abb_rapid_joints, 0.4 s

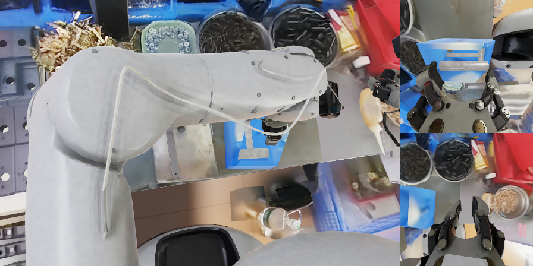R joints -90 -70 109 -128 -64 0 83, 402 -364 200, 65 -1 -76, -2 -100 0, 25. L joints -15 -92 26 -83 3 -12 -48, 356 -116 158, 6 -23 -97, -99 13 -9, 102. Camera 177 187 877, 22 -19 -96, -16 -97 16
T_ROB_R: MoveAbsJ [-89.6,-69.5,108.9,-128.2,-64.2,-0.2,82.9], vmax, fine, tool0;
T_ROB_R: g_MoveTo 24.6;
T_ROB_L: MoveAbsJ [-14.9,-92.1,25.9,-83.3,2.7,-12.1,-48.3], vmax, fine, tool0;
T_ROB_L: g_MoveTo 102.0;

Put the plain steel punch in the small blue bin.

T_ROB_R: g_MoveTo 25.7;
T_ROB_L: MoveAbsJ [-9.4,-94.9,28.9,-76.8,6.1,-13.4,-44.2], vmax, fine, tool0;
T_ROB_L: g_MoveTo 61.6;
